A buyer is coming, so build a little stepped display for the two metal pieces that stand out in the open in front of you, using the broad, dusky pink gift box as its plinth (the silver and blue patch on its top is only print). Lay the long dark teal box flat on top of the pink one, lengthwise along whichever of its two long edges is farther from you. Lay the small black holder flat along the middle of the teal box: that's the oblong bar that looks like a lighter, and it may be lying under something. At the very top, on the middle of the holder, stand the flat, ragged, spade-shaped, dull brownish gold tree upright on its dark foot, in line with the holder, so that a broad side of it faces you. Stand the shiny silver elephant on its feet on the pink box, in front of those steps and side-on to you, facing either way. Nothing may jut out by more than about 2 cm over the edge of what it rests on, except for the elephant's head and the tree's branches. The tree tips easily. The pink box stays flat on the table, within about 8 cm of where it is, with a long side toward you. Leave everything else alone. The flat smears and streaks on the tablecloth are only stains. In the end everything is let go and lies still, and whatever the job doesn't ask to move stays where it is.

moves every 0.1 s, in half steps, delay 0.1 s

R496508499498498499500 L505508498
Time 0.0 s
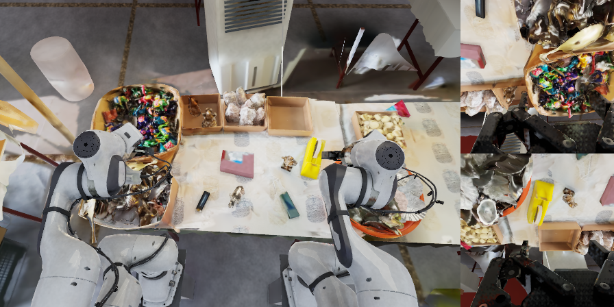C560 R598715375504587549400501506088e572673226 L415719382502589546400500505088e419674233

R494516498 L511516498497502501500
R487538495493496497479 L526538493493504502466
R481552493491492496479 L540552492490506503466
R469576490485488494481 L554576487487510506469
R466586489484486496491 L563588486485510505479
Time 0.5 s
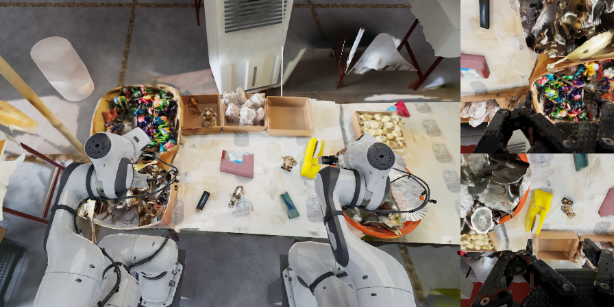C560 R595724373504590543400504501072e573672227 L421727380502592540400498509070e418673234

R460608487481484495500 L576606482483512506489
R458618486479482494500 L582614482481514505500
R454624485478482496500 L584618481481514505500
R452620486478480496500 L582614482481514504500
R453622484477480498500 L582614482481514504500
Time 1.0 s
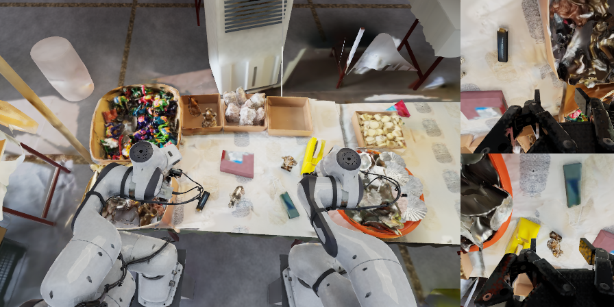C560 R583756368502597523402507482067e578662239 L442759374501598522403496523054e416661250

R452624486477480498500 L584616483480514503500
R455618489478482500500 L584614483480514503500
R455612489480482501500 L581610484480512501500
R463592490485484501500 L567590487485510501500
R471574493487488501500 L556574489487510501500
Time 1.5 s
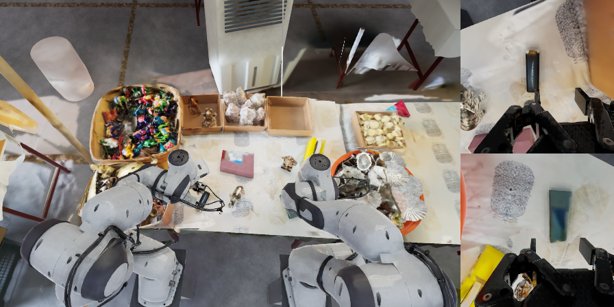C560 R572786363501600504407503464067e581649265 L462787368500600504406499535054e423648281

R482544497491492501500 L536546495491506501500
R487528499495496502500 L525530497496504500500
R494512500 L509510499
R498504499 L503502497
hold
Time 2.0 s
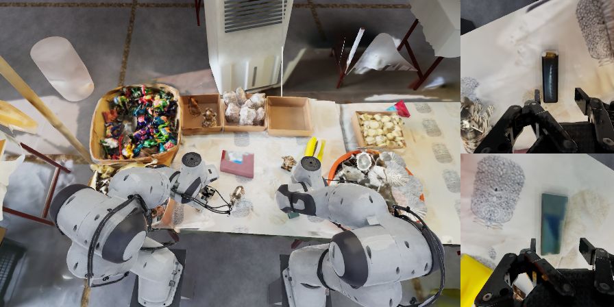C560 R569793362500600500408500461067e580646280 L467794368499600500408499538054e430646297

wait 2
R498508499 L501512498
R499516497 L501524496
R500540496500504500500 L501550496
R500556494500506500500 L503568497500502500500
R500564496 L503566499
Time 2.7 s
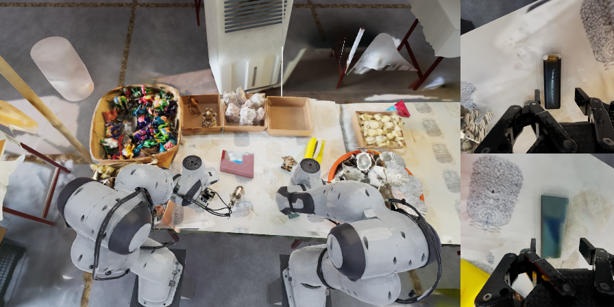C560 R569797362500600500407500462067e579646285 L467800366499600500408499538054e432647301

R499562497501504498500 L501552503
R500546500 L500528504
R499536502 L500516504
R500518504 L501508503501500498460
R499512502 L501504503500500500460
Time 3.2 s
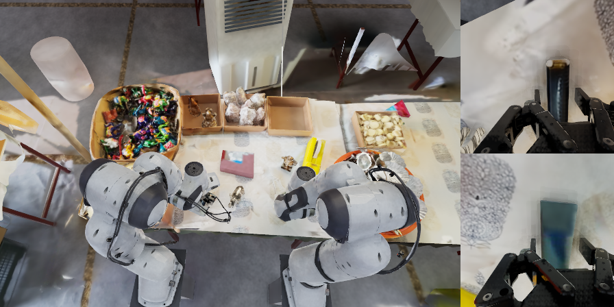C560 R569810361501600500406501465067e577648303 L468810366499600500408499539053e438649314

R499506502500500500460 L500504500500500500460
R500504500500500500460 L499502502500500500460
R500502500500500500460 L499502502500500500468
R500502500500500500460 L499502502500500500469
R500502500500500500460 L499502502500500500469
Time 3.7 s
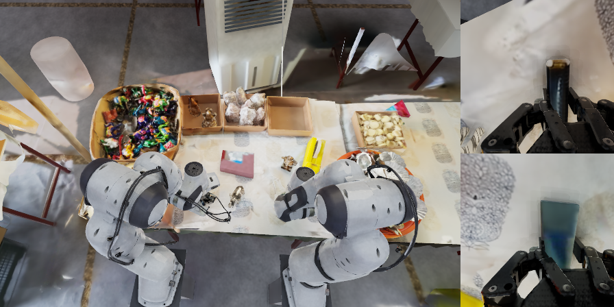C560 R569811361501600500407501464040e577648306 L468810366500600500408500539031e438650315

R500502500500500500461
R500502500500500500461
R500494500500500500461 L500496500
R500486500 L500490500
R495468507500496500490 L500474500
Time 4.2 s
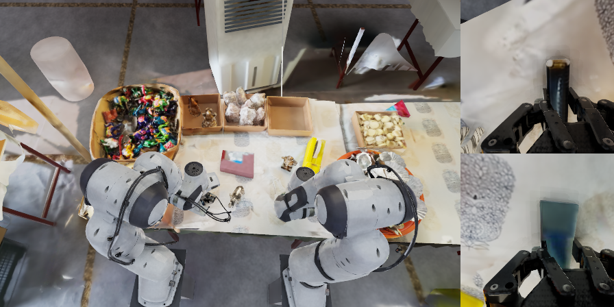C560 R569810361501600500406501465040e577648303 L468810366500600500408500539031e437649313

R489454511500494500490 L499460502500504500490
R471448525499488502490 L502450507500518500490
R458450537499480502490 L501448513498530499490
R441460559497472501490 L504452529498550499490
R432468570498466499490 L503458542498566499490
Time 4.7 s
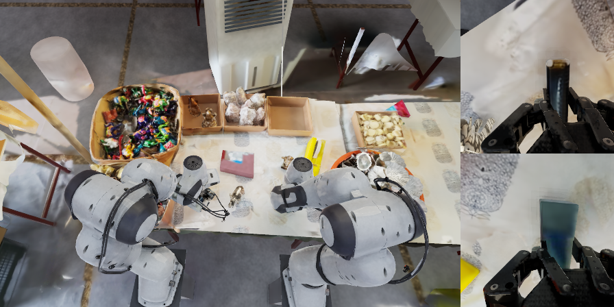C560 R562799369500600501413500451040e576647298 L468799370500600500419500559031e433647305

R417482588498460499490 L504466551500576500490
R408488595500456500490 L503466553500582500490
R405490601498454499490 L503466553498582499490
R408488600498454499490 L504468551498580499490
R407486601498454499490 L504472545498568499490
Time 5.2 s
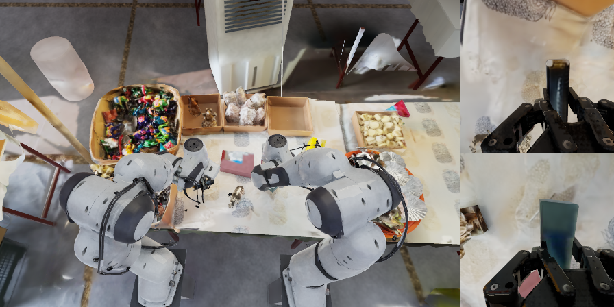C560 R539795393501600501440501420040e570652313 L468791384500600500481499598031e432647305

R405488601498454499490 L506476534500556500490
R409488598498454499490 L505484521500536500490
R410488596498456499490 L504488512500522500490
R424494580500464500490 L501496503498510499490
R436498567498468499490 L503496499
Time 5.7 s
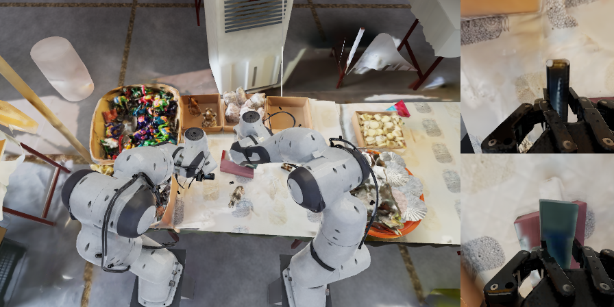C560 R516794418500600501476501403040e563661330 L469788390500600500512500599031e432647307

R456506547498476499490 L503496497
R467510536498484499490 L505496498
R483518515500492500490 L503496497
R492520503 L503496497
R498518499 L503496497
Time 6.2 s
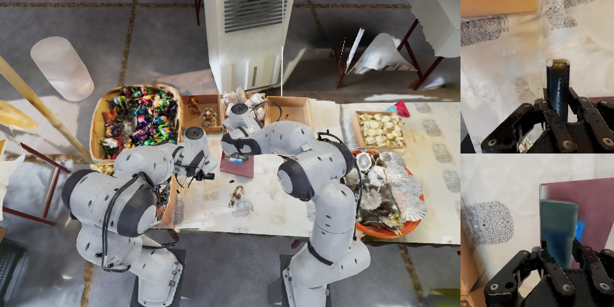C560 R509798425500600500489500401040e560668339 L469788390500600500512500599031e432647307

R499514502
R497508501
R497504501
R497500501500500500521
R497500501500500500521
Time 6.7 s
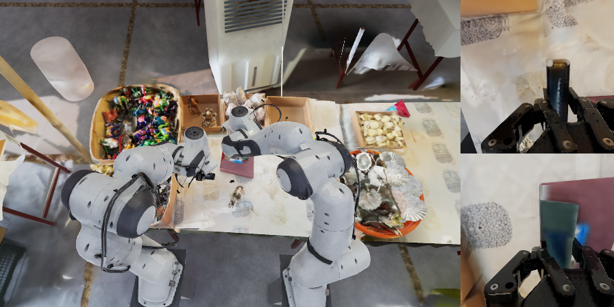C560 R509801425500600500489500401040e559670340 L469787390500600500512500599031e432647307

R497498501500500500521
R498498499500500500515
R498494499503500499506
R498494499
R499496497
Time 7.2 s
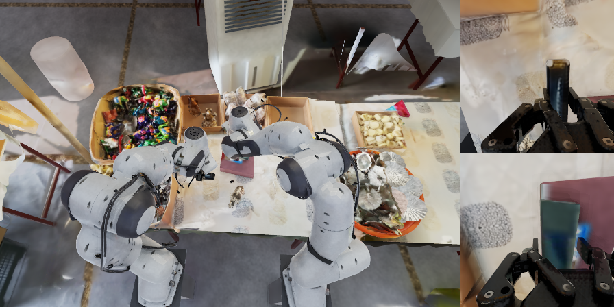C560 R509801425500600500489500401061e559670341 L469787390500600500512500599031e432647307

hold
hold
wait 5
R499494502
R499490502
R507478498 L508500507
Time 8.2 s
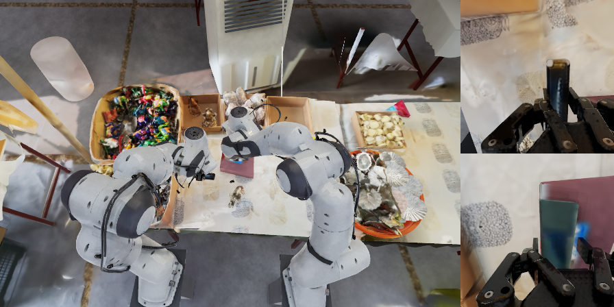C560 R509800425500600501488501401061e560669339 L469787390500600500512500599031e432648308

R514470497497502501500 L514500514
R533462491497506501486 L535500533
R547458488497510501486 L549502547
R572460480500514500488 L575502567
R586462477500516500500 L586502578
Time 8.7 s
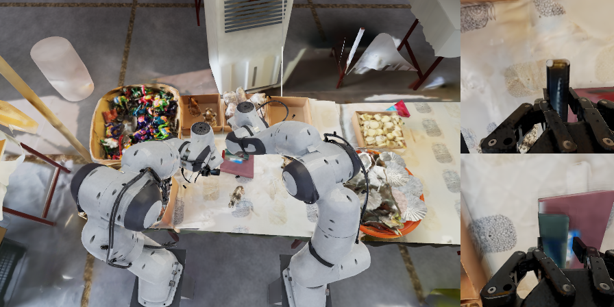C560 R519791424500600500481500402047e564663333 L479787398501600501512499599031e438650315

R607468473500518500500 L600502592
R615470474499522502500 L605502596499498502490
R622470472499524502500 L595504588
R622468472502522501500 L582508577
R614472471500520500500 L555514558
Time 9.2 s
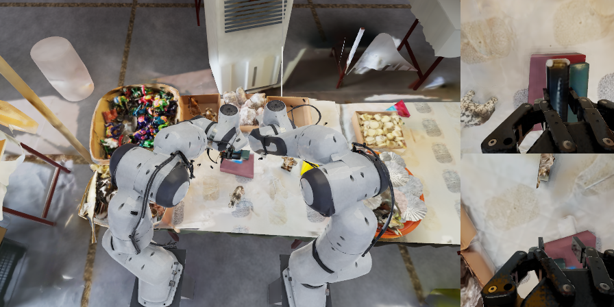C560 R549782417501600500461500408047e572654320 L504787420500600501511499599031e450660332

R610474471500520500500 L543520544499498502490
R590478479499518502500 L522528521
R573480483499514502500 L510528512
R543488489499508502500 L499526504
R526494493 L499524504
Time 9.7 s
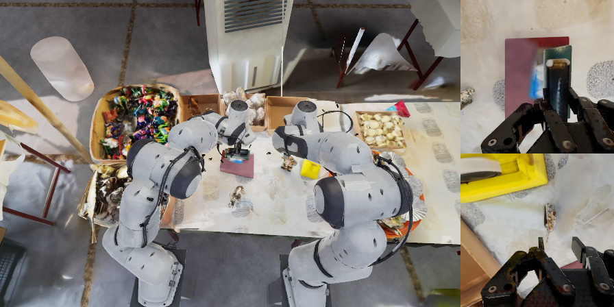C560 R572777412500600500448500415047e577650311 L510793425500600500511500599031e455666339

R510498497 L499518502
L499514504
L499506504500500500521
L499506502500500500521
L501504503500500500521
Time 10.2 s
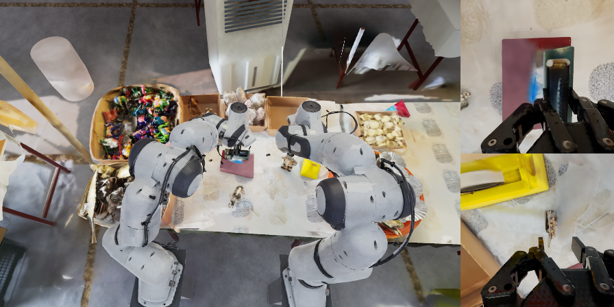C560 R573777412500600500448500415047e578650310 L509796425500600500511500599037e456667340

L501504503500500500515
L499504502500500500506
L499504502
hold
hold
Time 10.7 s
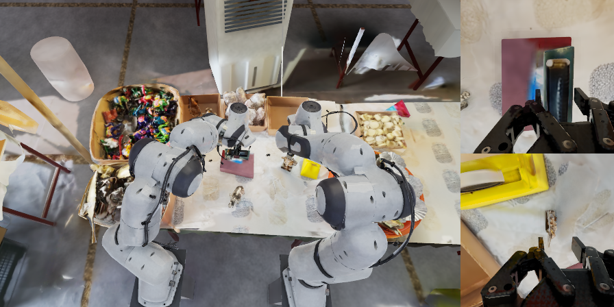C560 R573776412500600500448500415047e578650310 L510796426500600500511500599052e456667340

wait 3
L500494500
L500490500
L498478493500494500500
L498470484500490500500
L497464463500480500524
L499464446500470500524
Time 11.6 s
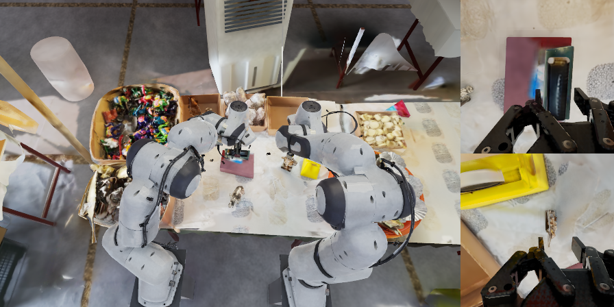C560 R573777412500600500448500415047e578650310 L509791423500600500502500600054e454664336

L500468421500456500522
L499470408500446500512
L497478385502434501500
L498480373502426501500
L496484370502426501500
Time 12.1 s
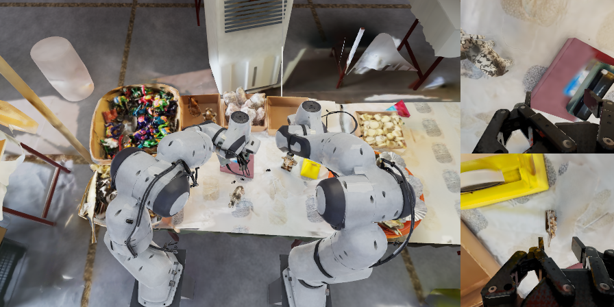C560 R573777412500600500448500415047e578650310 L510784398499600499450500587076e448654321

L497484379502428501500
L496488404502442501500
L499490418501454498500
L498494450501468498500
L498496467500482500500
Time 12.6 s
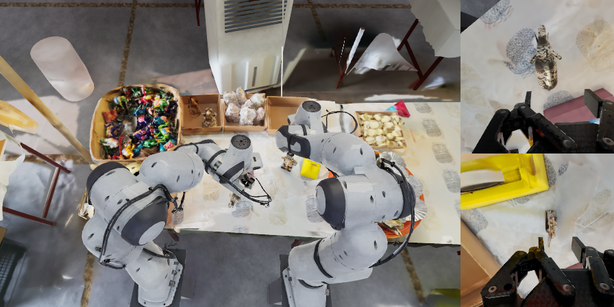C560 R573777412500600500448500415047e578650310 L510781376500600500417500555076e441649308

L499500487500492500500
L500500496
hold
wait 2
L498508499
L498518499
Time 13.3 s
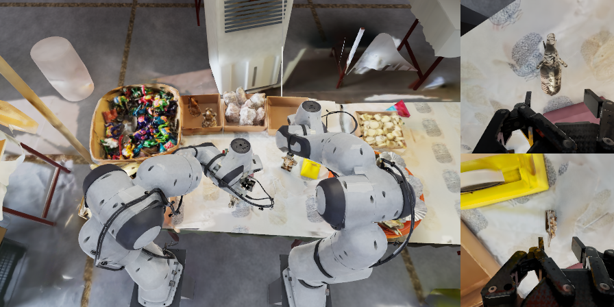C560 R573777412500600500448500415047e578650310 L510781373500600500413500550076e440648307

L500542500500496500500
L501560503
L503570503
L503566503
L502550501
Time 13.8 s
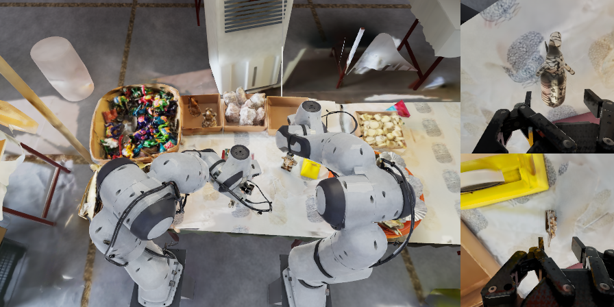C560 R573777412500600500448500415047e578650310 L509793373499600500413499549076e446650312

L502538501
L502522501
L500514500
L500506500500498500460
L502502501500498500460
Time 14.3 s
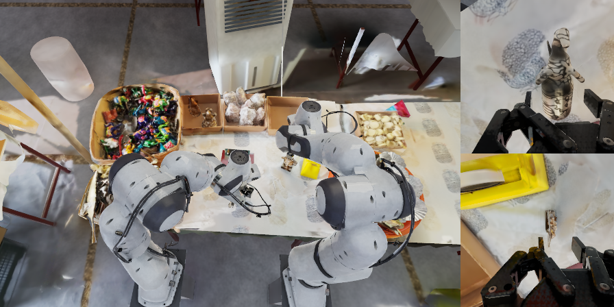C560 R573777412500600500448500415047e578650310 L509800373499600500412499548074e450653316

L502502501500500500460
L502502501500500500460
L500502500500500500460
L500502500500500500460
L500502500500500500460
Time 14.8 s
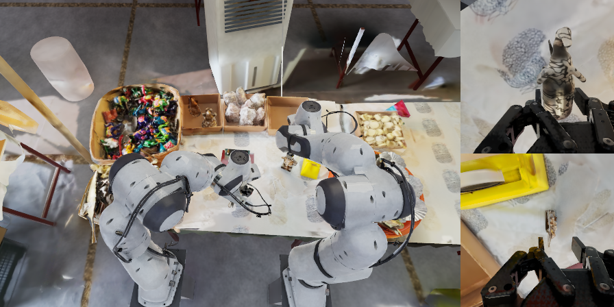C560 R573777412500600500448500415047e578650310 L509800373499600500412499548052e450653316

L500496500500500500460
L500488500
L500470504500504500490
L502452511500510500490
L502442529500524500490
L501444541500536500490
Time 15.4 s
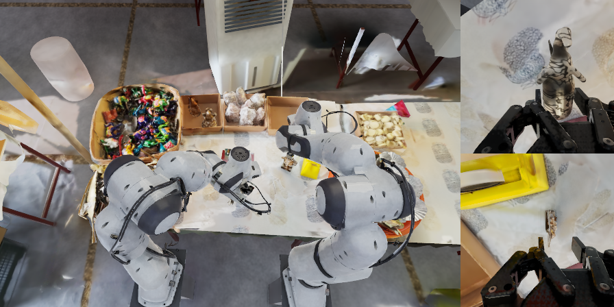C560 R573777412500600500448500415047e578650310 L510793376500600501417499556052e448652315

L504454562498550499490
L507460571498562499490
L509470587498574499490
L510478596500582500490
L510484592497576501490
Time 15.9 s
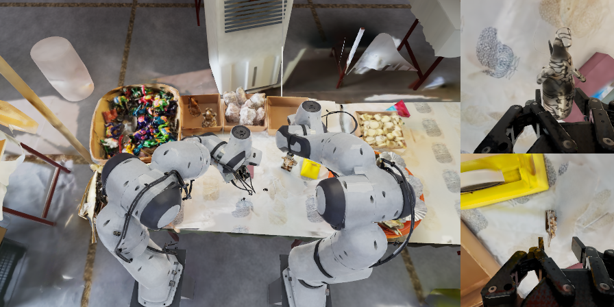C560 R573777412500600500448500415047e578650310 L511785396500600501464499593052e448653319

L510486581497566501490
L510492557498550499490
L506494545500538500490
L501500524500522500490
L503500514500510500490
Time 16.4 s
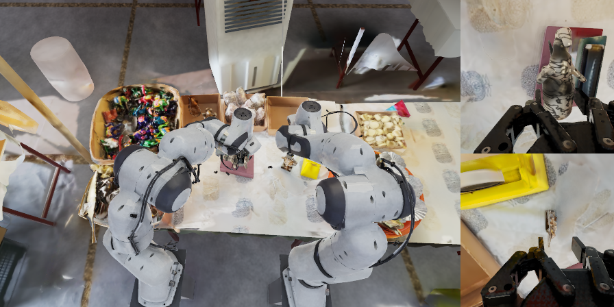C560 R573777412500600500448500415047e578650310 L513784410500600500506500600052e451658328

L503502503
L502500501
hold
L500494500
L502494501
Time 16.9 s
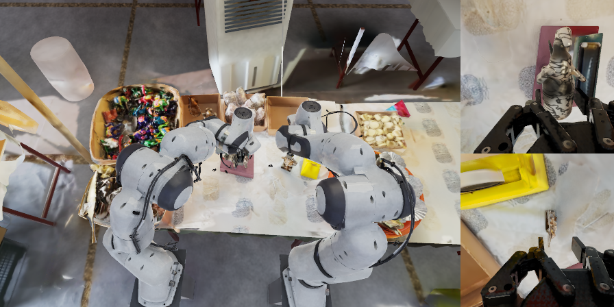C560 R573777412500600500448500415047e578650310 L513785411500600500507500600052e452659329

L502494501
L500496500
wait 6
R500510500 L500504500
R500518500500502500500 L500508500
R500542500 L500518500
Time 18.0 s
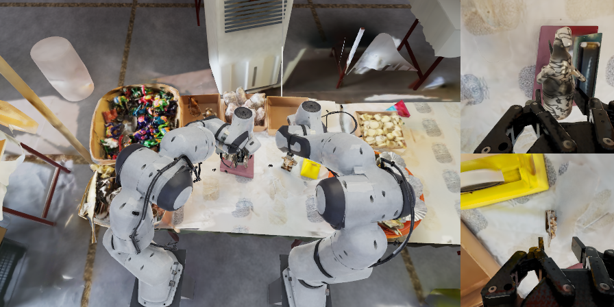C560 R573778412500600500448500415047e578650312 L513785410500600500507500600052e452659329

R501558498 L501526503
R501568498 L501528503
R502566501 L503520503
R502548501 L501512503
R502536501 L501508503
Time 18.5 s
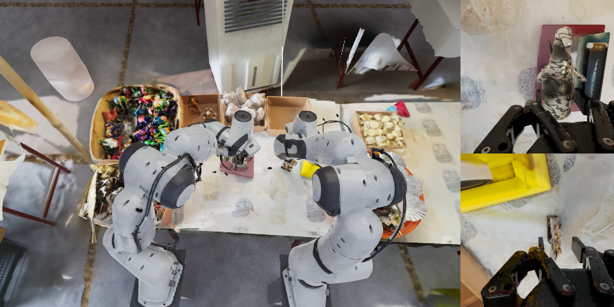C560 R573794412500600500447499415047e578653320 L513790410500600500507500600052e453660331

R500520500 L501506503500500500521
R501512498 L501504503500500500521
R501506498501502498460 L501504503500500500521
R501502498501502498460 L502504501500500500515
R500500500501500498460 L502504501500500500506
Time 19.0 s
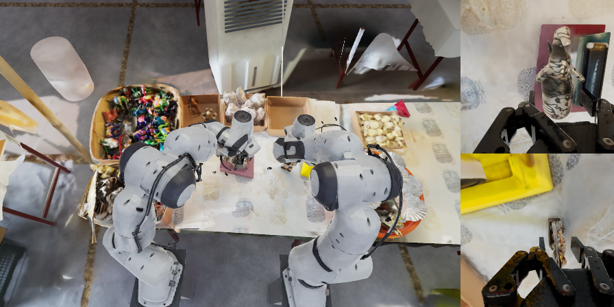C560 R573797412500600500447500415035e578655323 L513791410500600500507500600073e453660331

R500500500500500500466
R500500500500500500476
R501500498500500500483
R501500498500500500483
R501500498500500500483
R501494498 L500492500
R501488498 L500482500
R491468501498498499490 L491460496
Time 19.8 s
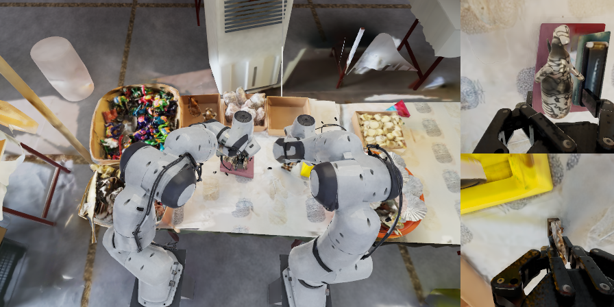C560 R573796412500600500447500415017e578655322 L513790411500600500507500600073e453660331

R483454504 L482442491
R460440510497492501490 L459432484
R444440513497486501490 L442434478
R416438517497482501490 L416446468
R401438522497478501490 L401452462
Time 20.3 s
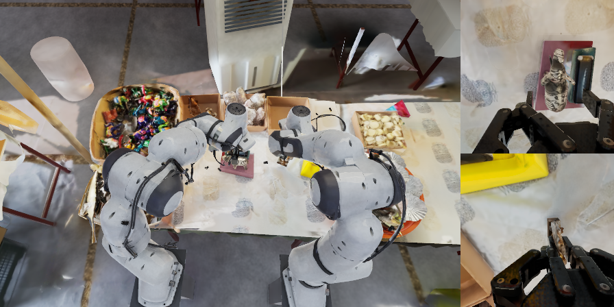C560 R562783414500600499455499411017e575652318 L502774408499600500507500600073e443653319

R385440526497474501490 L384462455
R377442530497472501490 L375466452
R374444533498472499490 L371468450
R376444534498472499490 L371468450
R388454530498474499490 L374468454
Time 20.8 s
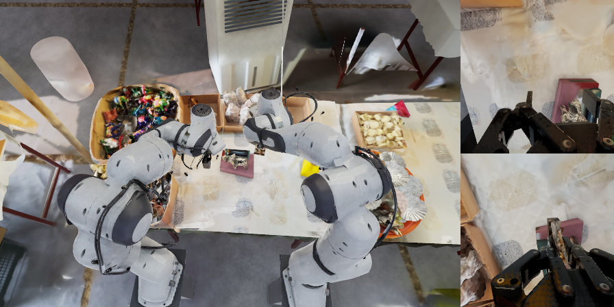C560 R530768421500600498479498402017e570654320 L470765397500600500507500600073e429647299

R397466527496478500490 L378470455
R423494522497482501490 L399474461
R438510521497486501490 L418478468
R468528511500492500490 L450488479
R481534510 L469494486
